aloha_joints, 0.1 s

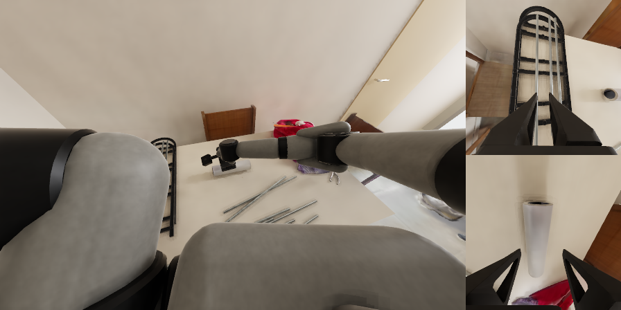R joints -56 4 -82 -87 -15 60 -46, 501 95 90, 33 4 -94, 89 30 33, 73. L joints -29 104 -61 -108 106 2 -7, 395 481 129, 66 -3 -75, 28 -92 27, 20. Torso joints 685. Base. Camera 68 61 599, 69 0 -72, 2 -100 2
[-0.504, 1.815, -1.064, -1.877, 1.856, 0.028, -0.118, 0.22, -0.985, 0.073, -1.439, -1.513, -0.257, 1.041, -0.809, 0.81, 0.685, 0.000, 0.000, 0.000]

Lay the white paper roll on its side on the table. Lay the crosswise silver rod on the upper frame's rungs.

[-0.504, 1.815, -1.064, -1.877, 1.856, 0.028, -0.118, 0.24, -1.001, 0.086, -1.439, -1.540, -0.246, 1.059, -0.818, 0.82, 0.685, 0.000, 0.000, 0.000]
